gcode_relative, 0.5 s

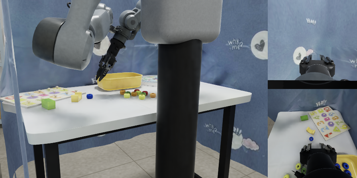R 432 93 83, 0 52 -86, 100 0 0, 41. L 476 315 303, 81 57 -8, 58 -82 0, 39. Camera -556 464 268, 85 -48 -22, -49 -87 0

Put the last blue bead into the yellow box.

T1 G91 G1 X-13.0 Y33.5 Z-46.9 A0.0 B0.0 C0.0 S40.9
T2 G91 G1 X0.0 Y0.0 Z0.0 A0.0 B0.0 C0.0 S39.6
